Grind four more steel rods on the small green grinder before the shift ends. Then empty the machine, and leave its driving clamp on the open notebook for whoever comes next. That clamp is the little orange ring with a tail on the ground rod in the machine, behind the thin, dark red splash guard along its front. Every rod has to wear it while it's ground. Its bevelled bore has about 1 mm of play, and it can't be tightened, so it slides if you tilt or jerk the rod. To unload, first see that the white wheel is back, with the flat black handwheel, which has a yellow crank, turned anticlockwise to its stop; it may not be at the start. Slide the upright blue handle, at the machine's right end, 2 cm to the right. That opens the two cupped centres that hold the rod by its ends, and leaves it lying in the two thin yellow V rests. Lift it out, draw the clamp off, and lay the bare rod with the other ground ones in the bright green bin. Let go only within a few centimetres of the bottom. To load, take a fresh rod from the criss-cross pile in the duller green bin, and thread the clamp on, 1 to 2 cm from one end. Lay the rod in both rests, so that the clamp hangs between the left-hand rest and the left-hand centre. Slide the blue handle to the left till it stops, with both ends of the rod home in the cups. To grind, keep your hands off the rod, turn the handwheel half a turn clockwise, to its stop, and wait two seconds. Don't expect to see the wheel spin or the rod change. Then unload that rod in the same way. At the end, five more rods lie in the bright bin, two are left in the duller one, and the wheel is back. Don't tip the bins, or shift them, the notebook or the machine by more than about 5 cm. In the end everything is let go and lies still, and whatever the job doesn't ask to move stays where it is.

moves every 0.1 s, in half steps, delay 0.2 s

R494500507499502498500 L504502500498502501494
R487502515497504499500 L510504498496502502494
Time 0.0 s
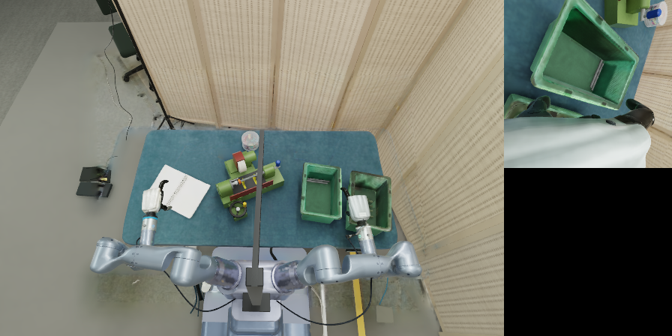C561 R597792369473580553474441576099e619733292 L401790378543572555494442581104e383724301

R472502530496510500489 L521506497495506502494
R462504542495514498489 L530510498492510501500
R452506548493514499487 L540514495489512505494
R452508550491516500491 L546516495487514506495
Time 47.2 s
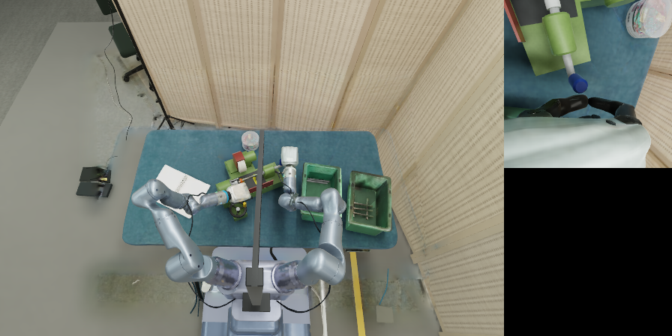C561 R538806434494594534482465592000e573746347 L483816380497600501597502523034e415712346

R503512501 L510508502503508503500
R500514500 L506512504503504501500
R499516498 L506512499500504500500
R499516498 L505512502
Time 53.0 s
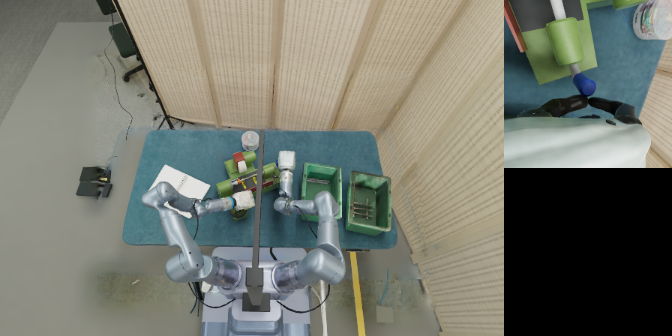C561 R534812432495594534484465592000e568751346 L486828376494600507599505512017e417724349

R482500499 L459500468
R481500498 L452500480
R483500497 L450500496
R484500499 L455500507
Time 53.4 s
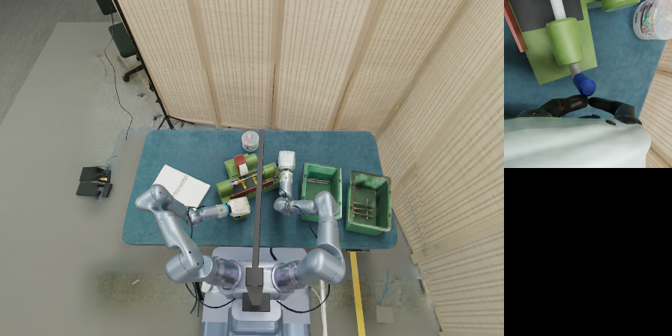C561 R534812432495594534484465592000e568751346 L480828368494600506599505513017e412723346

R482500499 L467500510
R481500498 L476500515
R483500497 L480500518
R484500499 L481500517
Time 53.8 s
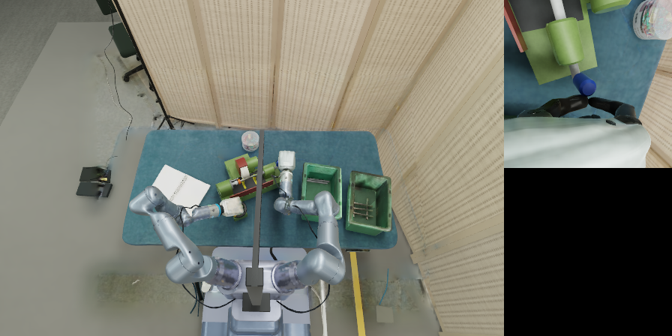C561 R534812432495594534484465592000e568751346 L473828369495600505599505513017e409722344

R482500499 L484500518
R481500498 L489500514
R483500497 L491500513
R484500499 L493500514
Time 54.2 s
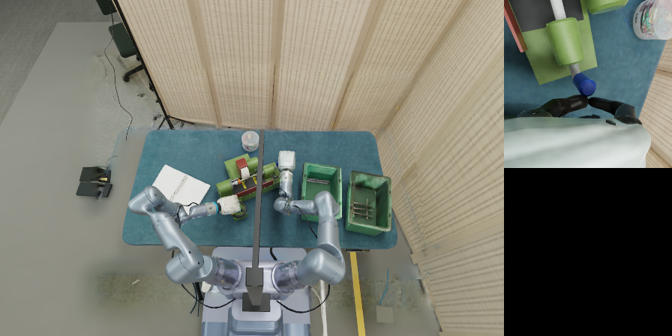C561 R534812432495594534484465592000e568751346 L470828371495600505599505513017e409721344

R482500499 L492500517
R481500498 L495500513
R483500497 L497500508
R484500499 L498500505
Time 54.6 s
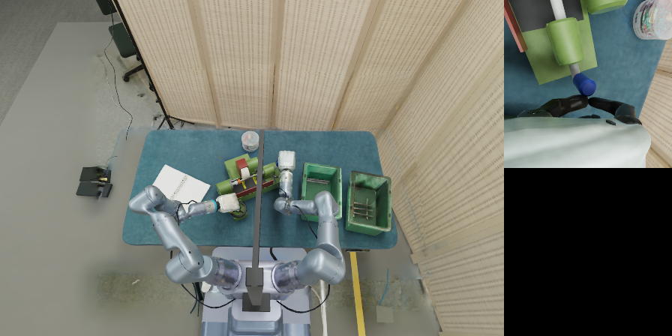C561 R534812432495594534484465592000e568752346 L468829374494600505599505514017e409721344

R482500499 L498500505
R481500498 L498500505
R483500497 L498500505
R484500499 L498500505
R482500499 L498500505
R481500498 L498500505
R483500497 L498500505
R484500499 L498500505
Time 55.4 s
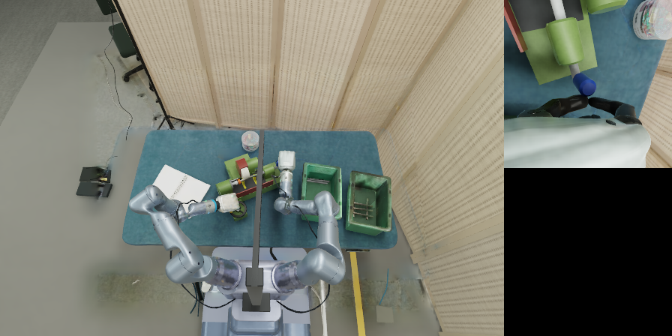C561 R534812432495594534484465592000e568752346 L468829374494600506599505513017e410721344

R482500499 L498500505
R481500498 L498500505
R483500497 L498500505
R484500499 L498500505
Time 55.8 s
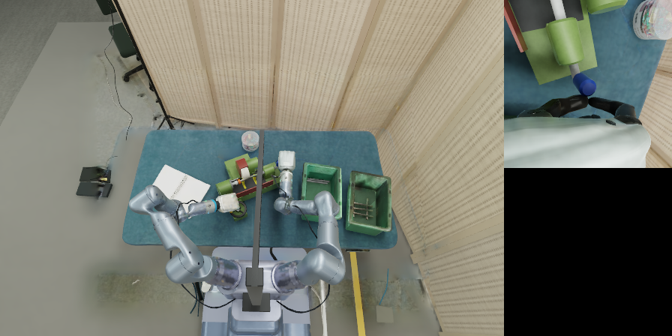C561 R534812432495594534484465592000e568752346 L468829374494600506599505513017e410721344

R482500499 L498500505
R481500498 L498500505
R483500497 L498500505
R484500499 L498500505
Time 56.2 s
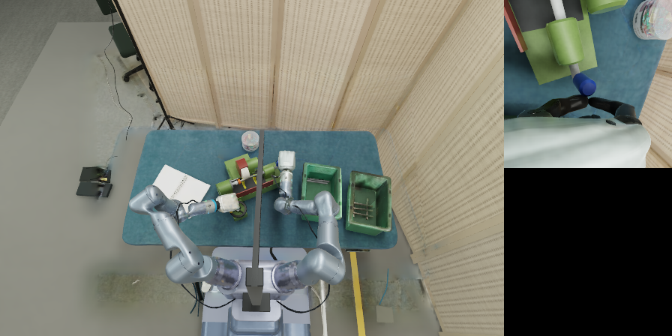C561 R534812432495594534484465592000e568752346 L468829374494600506599505513017e410721344

R482500499 L498500505
R481500498 L498500505
R484500499 L498500505
R484500499 L498500505
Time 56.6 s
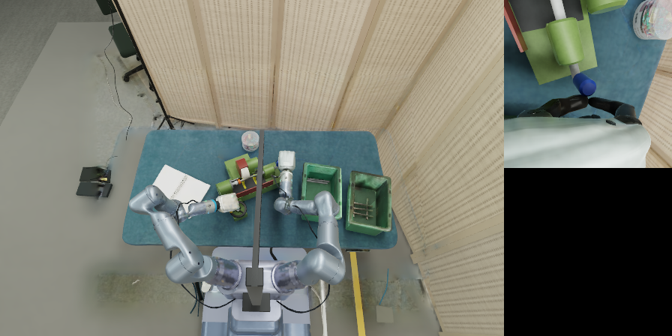C561 R534812432495594534484465592000e568752346 L468829374494600506599505513017e410721344

R481500498 L498498505
R481500498 L498500505
R484500499 L500500504
R482500499 L500500504
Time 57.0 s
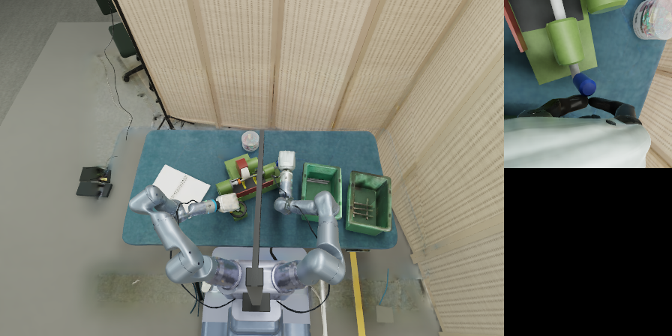C561 R534812432495594534484465592000e568752346 L468829374494600506599505513017e410721344

R481500498 L498500505
R483500497 L498500505
R487498500 L504500494
R492498501 L510500482
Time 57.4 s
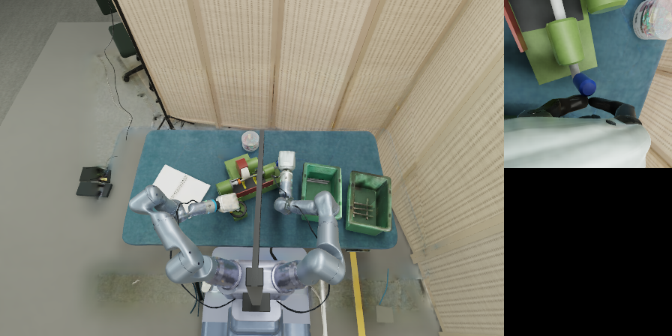C561 R534812432495594534484465592000e568752346 L468829374494600506599505513017e410721344

R498490505 L524500471
R503482507 L537500466
R497470503 L550500475
R490466498 L558500487
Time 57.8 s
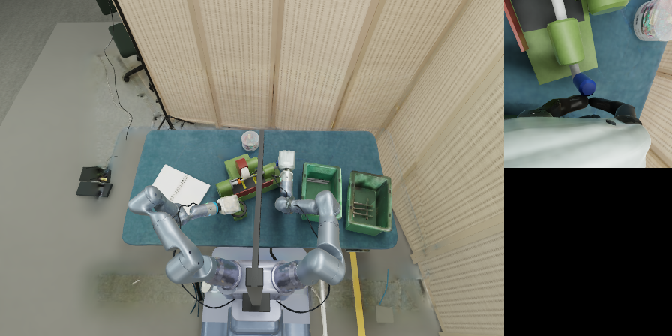C561 R534811432494594534482466592000e569750347 L470829371493599507599506513017e409721344

R474478492 L553500506
R464490488 L547500521
R459502483 L536500532
R465502485 L525500537
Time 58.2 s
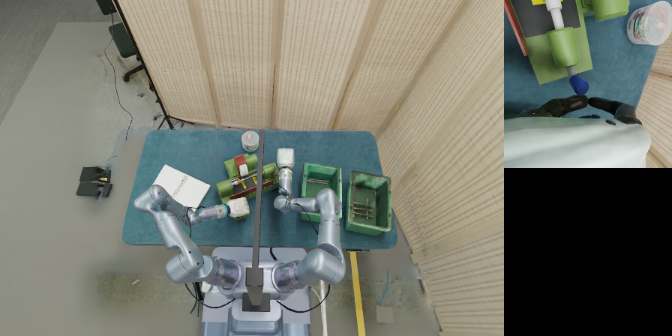C561 R531806431494594534482465592000e569748348 L481828369494600506599505513017e413724347

R476500491 L516500530
R485506496 L505500526
R493512499 L502500523
R495512498 L499500522
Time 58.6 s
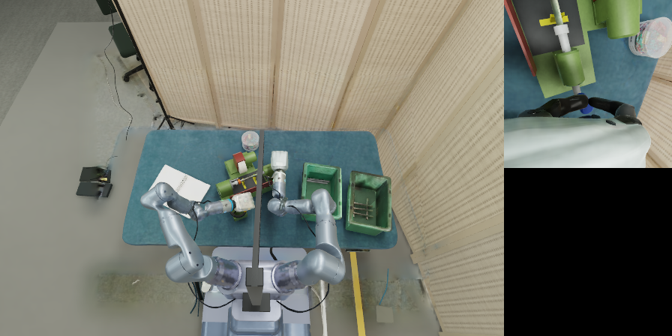C561 R524807428494594534482466592000e565749348 L486828375494600506599505513017e417724349

R495508498 L499500518
R497504499 L498500510
R499506503 L497500508
R499510503 L496500511
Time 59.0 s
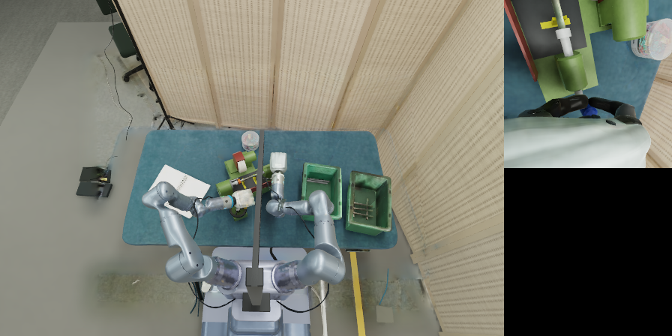C561 R523809427494594534482466592000e563751347 L486829379494600506599505514017e418724350

R498514501 L497500512
R498514501 L496500511
R501506502 L498500505
L499500503
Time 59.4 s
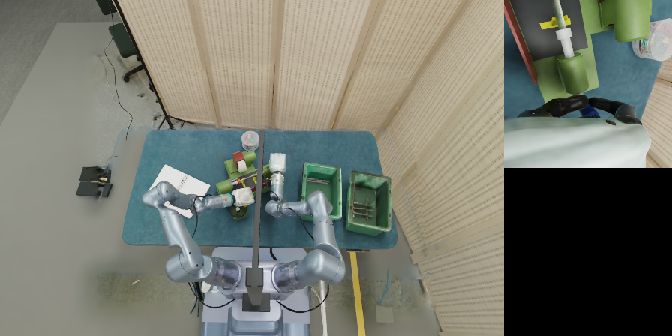C561 R523811428494594534482465592000e562753347 L486829381494600506599505513017e418724350

L499500503
L499500503
L499500503
L499500503
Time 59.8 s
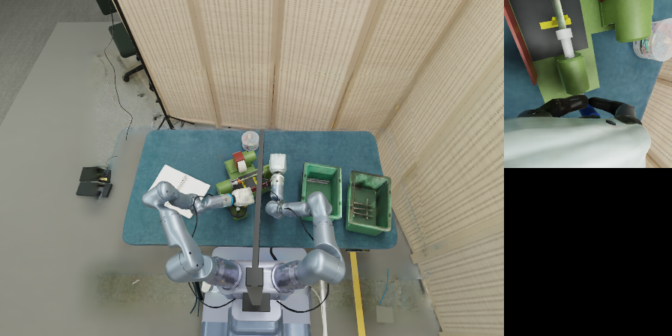C561 R523812428494594534482465592000e562753347 L486829381494600506599505513017e418724350

L499500503
L499500503
R511500504 L501500502500500500528
R519500507 L502500499500500500528
R522500510 L500500500500500500517
R519502507 L502500495500500500506
R519502507 L502500495
R517500503 L504498494
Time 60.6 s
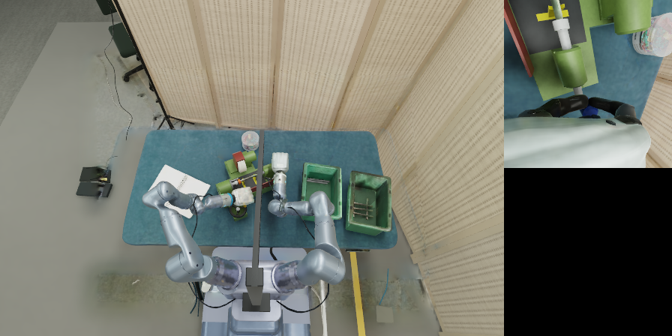C561 R526812429494594534482465592000e564752347 L485829382494600507599505513033e418724350

R515500504 L503494497
R518502505 L501488497
R518502505 L500486500
R518502505 L501486502
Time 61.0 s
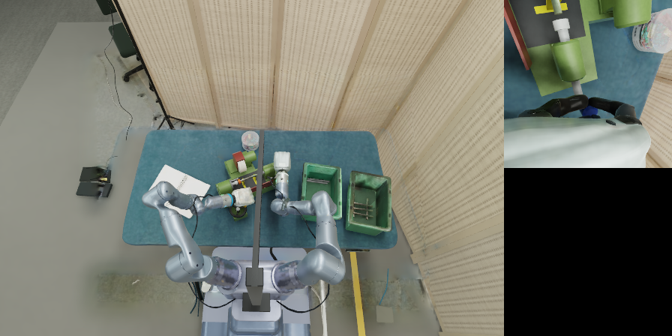C561 R528812430493594534481465592000e566752347 L486828381494600506599505513034e418723350

R512502503 L501492502
R510502502 L501496502
R510500502
R512500501
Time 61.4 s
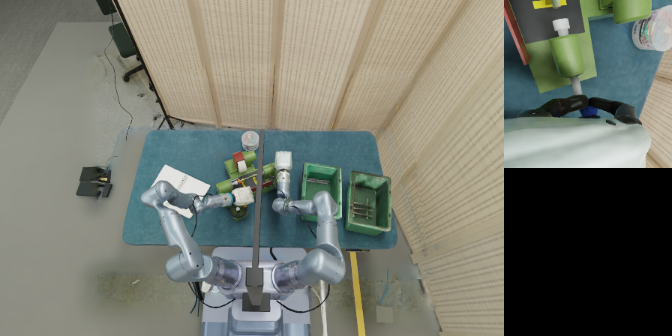C561 R530812431493594534481465592000e567751347 L485826381494600506599505514034e418721349

R512500501
R510500502
R510500502
R512500501
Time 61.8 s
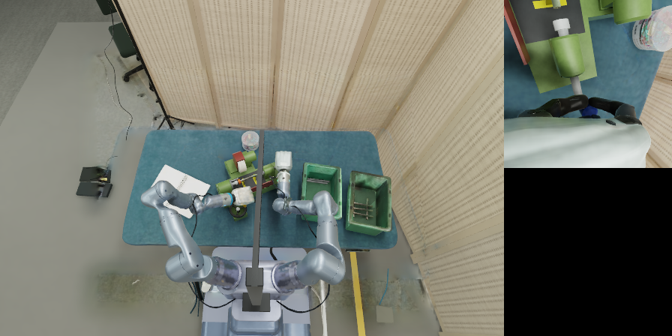C561 R530812431493594534481465592000e567751347 L485826381494600506599505513034e418721349

R510500502
R501500497 L499484498
R492498493 L499468498
R469496485500502500514 L495456498497492497500
R448496477498498501506 L488452497493484494500
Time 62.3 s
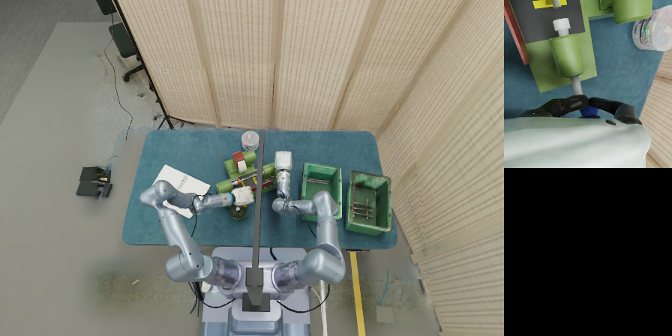C561 R530812431494594534481465592000e567752347 L485824381494600506599505513034e417719349

R430498472499490503500 L477468493489476490500
R432498472499486503505 L470484492487472486500
R434498471500480500514 L465492490485468487500
R435500473500478500510 L467492491486466489500
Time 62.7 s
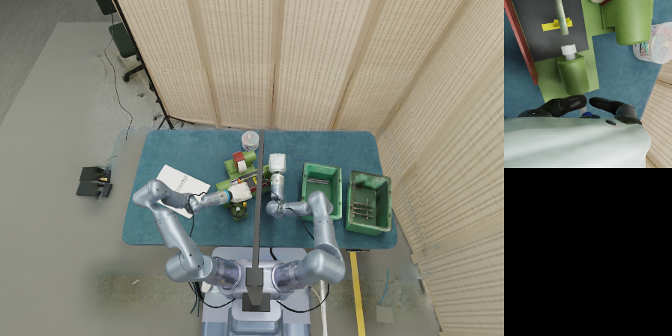C561 R521811427493594533479466592003e562752347 L482816380499600500597501526034e414713346

R435502473500480500512 L467492491485466487500
R432504472500482500509 L465492490485468487500
R431510470498488501507 L464492492485468487500
R431514470498494501505 L467492491485468487500
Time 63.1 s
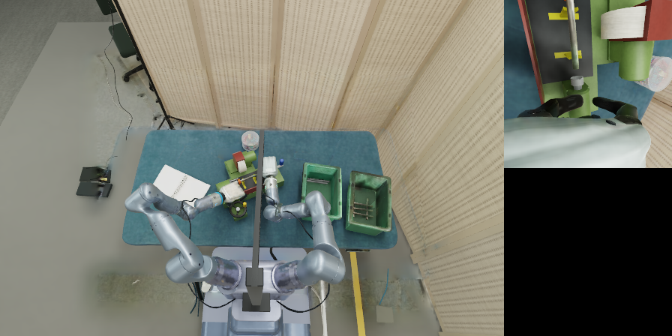C561 R509811422489594533467466588014e559752347 L476814378510599490588496548034e409712342

R435516473 L467492491486468489500
R443516475 L469494490488470488500
R461512482 L478496495492480493500
R475518487 L480498494493482494500
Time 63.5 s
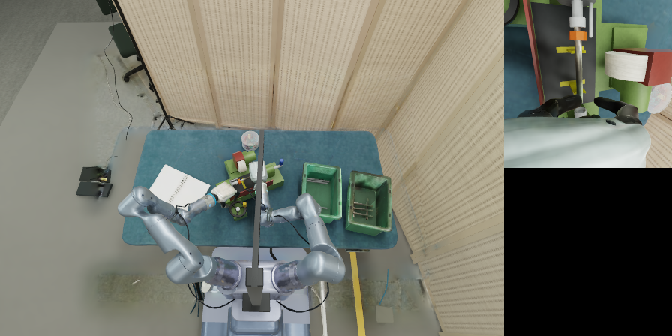C561 R496814416488594532464466587016e551756346 L470812376522596484574494566034e404711338

R481524491 L480496494492480493500
R480526489 L478496495490480493500
R482518490 L483498497494486496500
R489514494e481498498 L488498497496490495500
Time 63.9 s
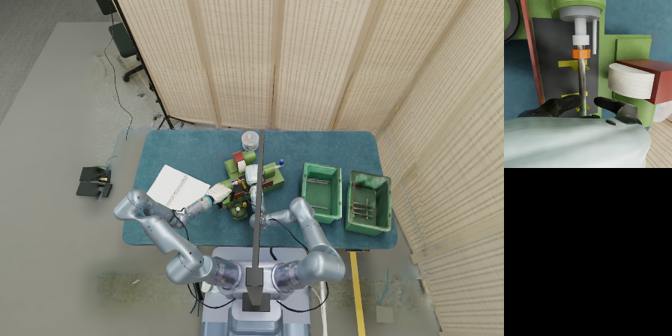C561 R493817415488594532465466587016e546759344 L466811375529594482566494575034e402710336

R489514496e482496499 L489500496496492495500
R494516496 L490500498497492497500
R493516494 L492498497497492497500
R493516494 L491498500497492497500
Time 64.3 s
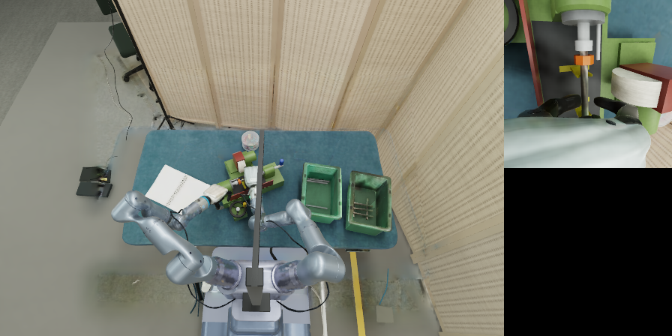C561 R491821414488594532465466587016e543760343 L463810374533592481558496581034e401709334

R494514496 L493498499497494499500
R494510496 L496498500
R494504496
R494502496
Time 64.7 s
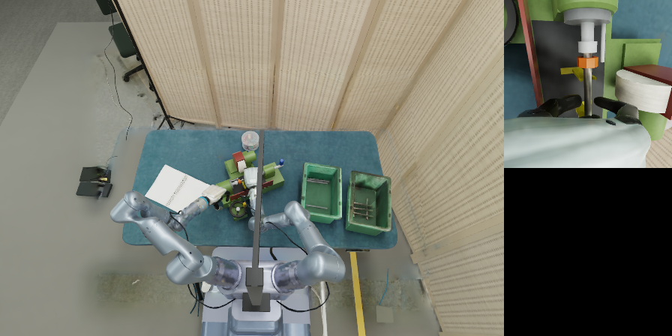C561 R491823414488594532465466587016e542761342 L462810374535591480555497584034e400709334

R494502496
R494502496
R494500496
R497500497
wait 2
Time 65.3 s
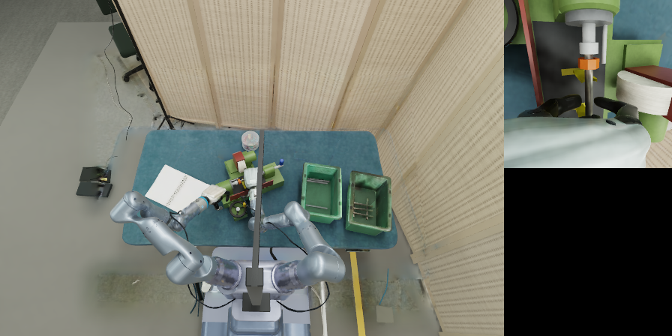C561 R491824414488594531464466587016e542761341 L462810374535591480555497584034e400709334

hold
R500500500500498500480
R500500500500498500480
hold
hold
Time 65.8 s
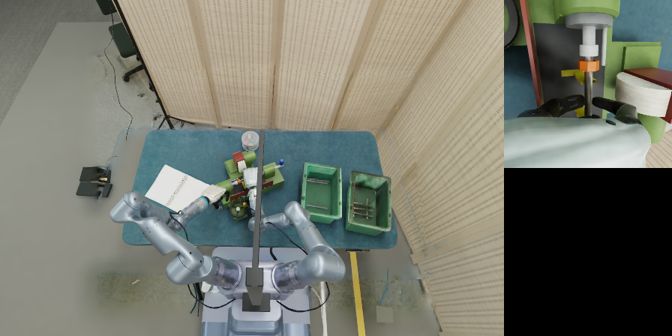C561 R490824414487594532463466587009e542761342 L462810374535591480555497584034e400709334

hold
R508500503 L511498504499496492500
R514500507 L519494507498492486500
R514494507 L534490513495490478500
R508488503 L547486521493486470500
R503474503 L549484522493484470500
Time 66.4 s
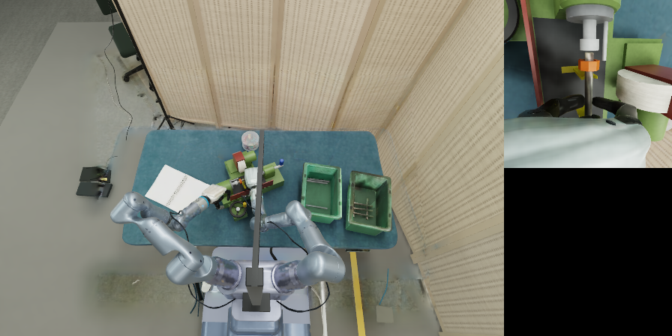C561 R492824414487594531463466587009e544761342 L465809375543588480551494586034e400711334

R503462503 L548484520493484470500
R508442507e509454524 L544486520494484472500
R513428509e515444528 L539488518493486475500
R514434511 L531490515495490478500
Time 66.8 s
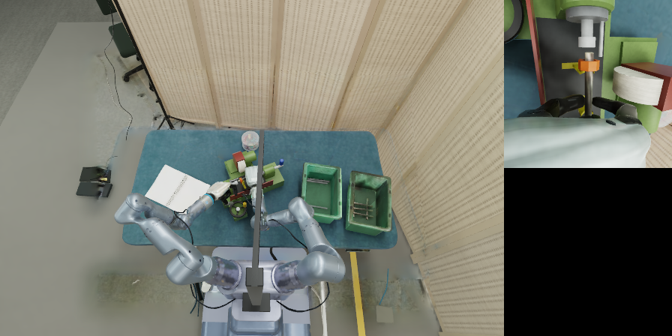C561 R492818414487594530463467587009e546757345 L475806380563575482539489592034e400717335

R520440511 L531490515495490480500
R528438509501502502496 L535490515495488478500
R533442514 L533488514495488478500
R543462502503506501496 L536488517496486476500
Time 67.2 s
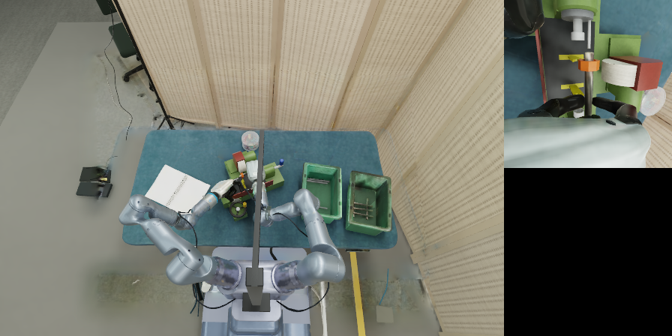C561 R495806415487594530463467587009e551747349 L482803383576563485529488595034e400723336

R555476490502508499496 L545486521493484470500
R565484488502510499496 L547484521491484467500
R566490485500510500496 L543484522492484468500
R565492484500510500496 L539484522492482468500
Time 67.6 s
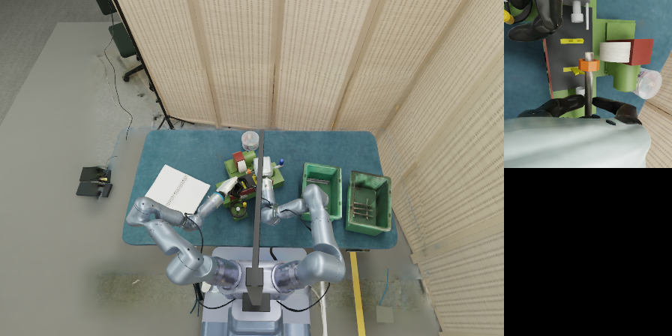C561 R505799414488594532467466588009e558741351 L490800387588546491517488598034e402732338

R564490486502512499496 L536482521492482468500
R563490484502512499496 L536484521492482468500
R562490483503510501496 L538484520492482468500
R565490484503510501496 L547486521492484468500
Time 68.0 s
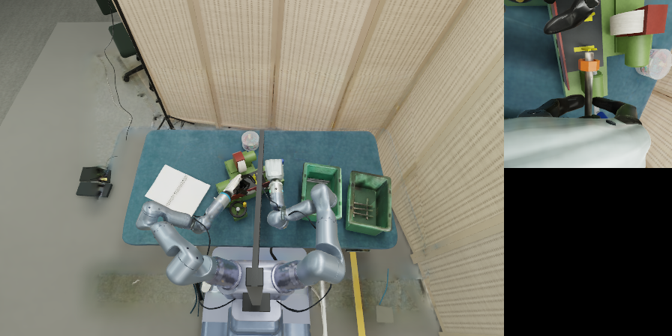C561 R518798410491594532473467590009e565740350 L499797391597524500502492600034e405743338

R566490485502510499496 L552486523493484470500
R563490484502510499496 L560488517495488480500
R563490484502510499496 L565492512497494488500
R538494492 L540496506498498495500
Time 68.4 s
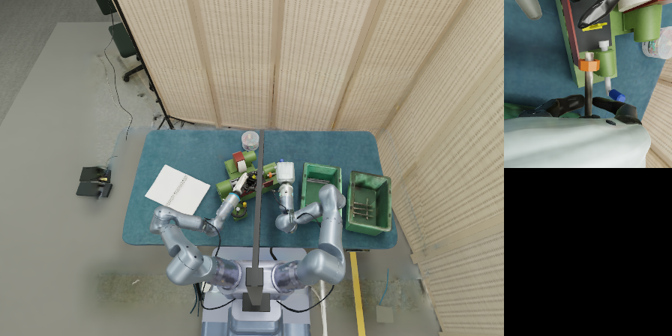C561 R531796406492594533480466592009e572740349 L508794395599504511489498599034e412754338

R530494493502504499496 L533498505
R531494490500504500496 L539500509
R536492492500506500496 L544498504
R528494494 L530500504
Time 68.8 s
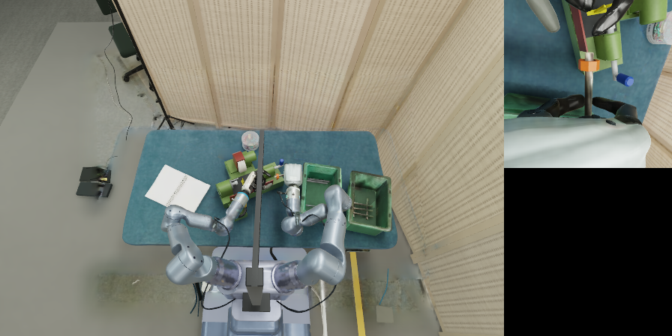C561 R539795404494594533483466593009e577739347 L518794397599501513487500599034e421758341

R523496496502504499496e518506492 L523498503
R519496498e514508492 L521498502
R512496497 L519500502
R512494497501502502496 L516500501
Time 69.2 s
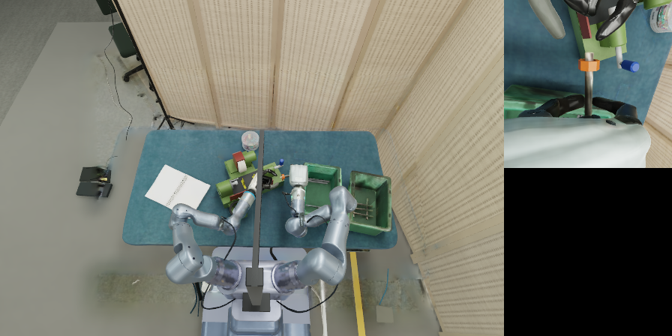C561 R544795402496594533486467593009e581739346 L524793398599501512488500599034e427760343

R513494499 L516500501
R514496498502504499496 L516500501
R514496496 L514500502
R505498498 L509500500
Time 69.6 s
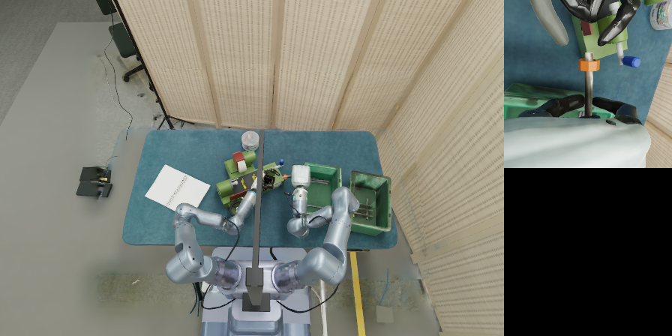C561 R547794401496594533487466593009e583739345 L527793398599501512488500599034e430760344

R503498501
R502496504
R501496502
R501498502
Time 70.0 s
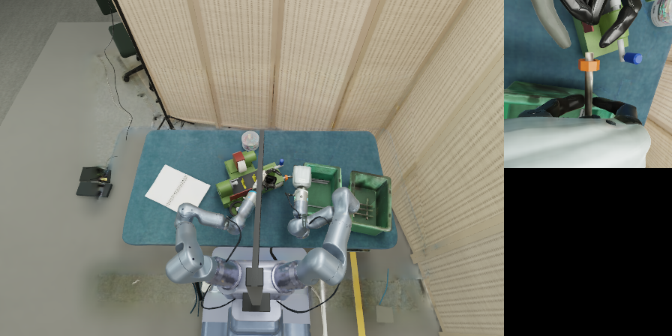C561 R548794401496594534488466593009e583739345 L529794398599500512488500599034e432761344

hold
L510500502500500500496
L519500502
L520498500
L515500500
L512500501
L513500500
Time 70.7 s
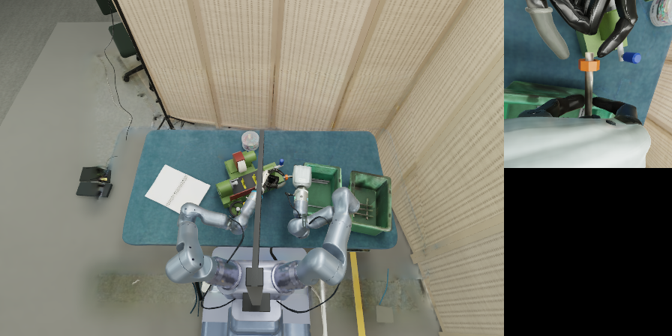C561 R548794401496594534488466593009e583739345 L532793399599500512488500599034e435761344

L514500502e520490511
L514500502e521488512
L507502501501500502466
L502502499500500500466
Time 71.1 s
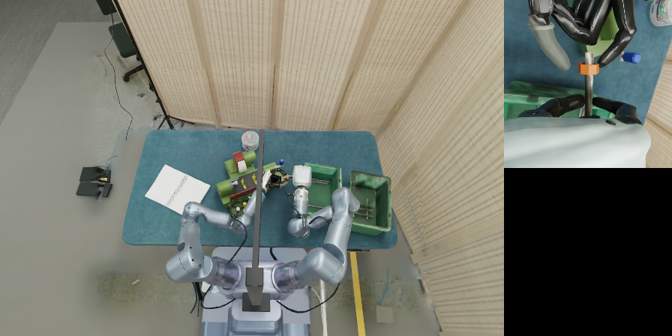C561 R548794401496594534488466593009e583739345 L535793399599500513487500599034e437761345

L504502494499502498490
L504502494500502500490
L504502494500502500490
L504502494
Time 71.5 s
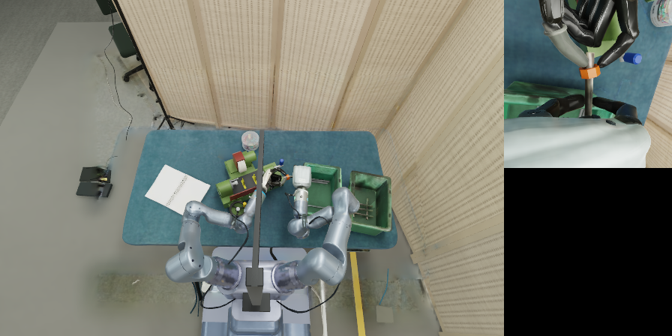C561 R548794401496594534488466593009e583739345 L535793400599500514486500599014e439760346

L504502494
L504502494
L504502494
L504502494
L504502494
L504502494
L504502494
L504502494500502500537
L504502494498502501537
L504502494498502501522
L497500503500500500506
L497498503
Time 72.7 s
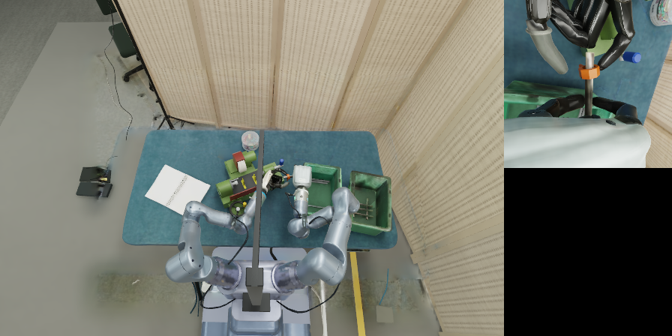C561 R548794401496594534488466593009e583739345 L536793399599500512488500599037e439760346

hold
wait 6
L502500504
L502500510
L509500509
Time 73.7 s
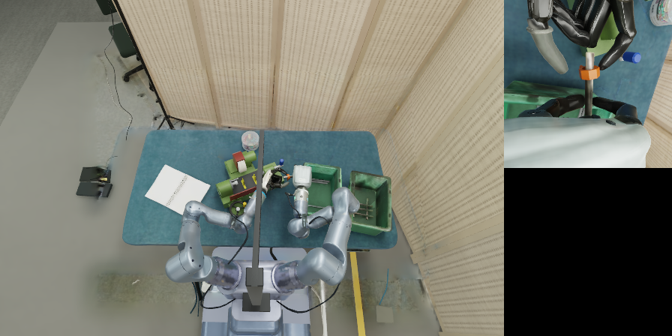C561 R548794401496594534488466593009e583739345 L535793399599500512488500599039e439760346

L514496507
L516498501
L511498500499500498460e514492507
L505498498499500498460e510490507
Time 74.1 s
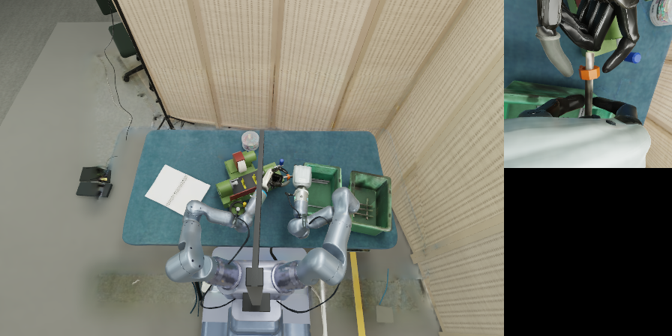C561 R548794401496594534488466593009e583739345 L536794401599501513487500599039e440760346

L502498499503500501482
L502498499500500500482
L502498499500500500482
hold
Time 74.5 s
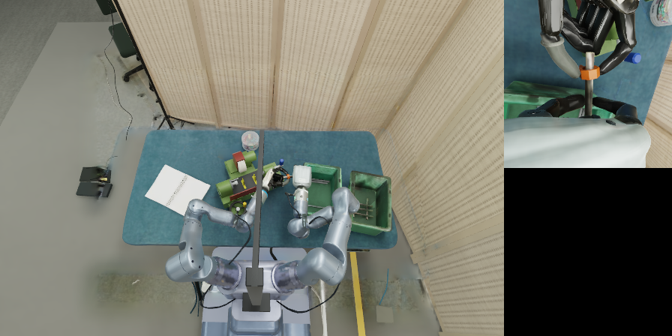C561 R548794401496594534488466593009e583739345 L537794401599500513487500599023e441759347

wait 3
R509500500
R516500501
R528500503
R535500504
